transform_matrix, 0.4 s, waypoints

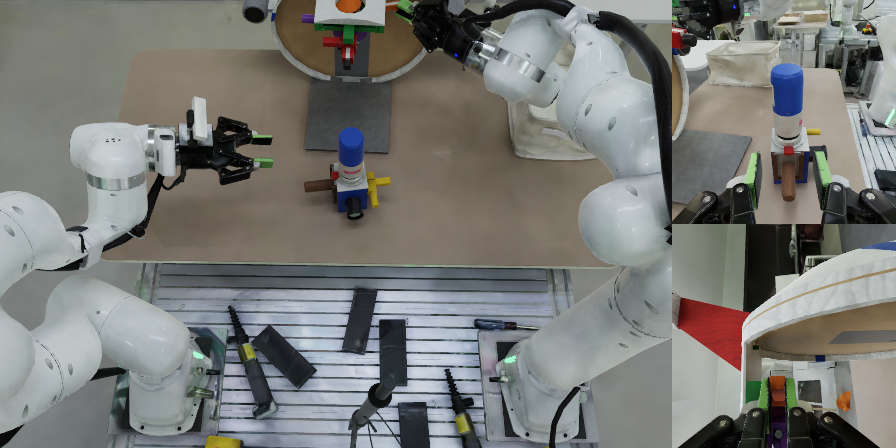R 628 -95 311, 61 79 0, -1 0 -100, 13. L 341 174 228, 14 -96 -23, -99 -14 0, 47. Camera -245 18 1165, 42 2 -91, 2 -100 -1
right matrix: 0.792 -0.006 0.610 0.628 -0.610 0.002 0.792 -0.095 -0.006 -1.000 -0.002 0.311; gripper: 0.013
left matrix: 0.029 -0.990 0.137 0.341 -0.233 -0.140 -0.962 0.174 0.972 -0.004 -0.235 0.228; gripper: 0.047

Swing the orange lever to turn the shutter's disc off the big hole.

right matrix: 0.808 -0.006 0.589 0.593 -0.589 0.002 0.808 -0.091 -0.006 -1.000 -0.002 0.311; gripper: 0.000
left matrix: 0.028 -0.990 0.137 0.341 -0.233 -0.140 -0.962 0.175 0.972 -0.005 -0.235 0.227; gripper: 0.046
